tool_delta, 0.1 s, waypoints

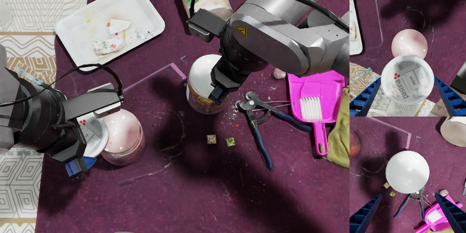R 109 691 293, -8 99 8, 60 -2 80, 100. L -171 673 175, 19 97 14, 44 5 -90, 97. Camera 849, 0 95 30, 100 0 0

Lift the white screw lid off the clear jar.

R501500495501501500501 L500500500500500500459
